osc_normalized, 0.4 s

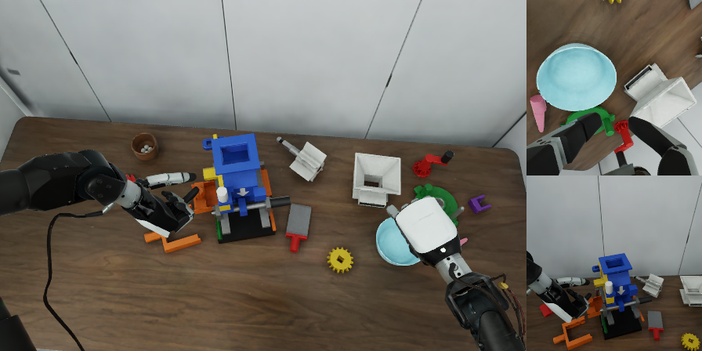R 429 -318 149, 45 -7 -89, 66 69 29, 25, tips -3 134 180, -6 176 176, -16 123 108, -30 128 112, -51 130 118. L 466 123 193, 77 -62 -12, -14 2 -99, 37, tips 48 133 169, 45 189 164, 39 129 100, 54 131 101, 76 130 103. Camera 102 -56 1005, 44 4 -90, 8 -100 0

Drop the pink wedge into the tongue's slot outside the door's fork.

[-0.003, -0.325, -0.158, -0.125, -0.009, -0.107, 0.34, 0.000, 0.000, 0.000, 0.000, 0.000, 0.000, 0.000, 0.000, 0.000, 0.000, 0.000, 0.000, 0.000, 0.000, 0.000, 0.000, 0.000, 0.000, 0.000, 0.000, 0.000, 0.10, 0.000, 0.000, 0.000, 0.000, 0.000, 0.000, 0.000, 0.000, 0.000, 0.000, 0.000, 0.000, 0.000, 0.000, 0.000]
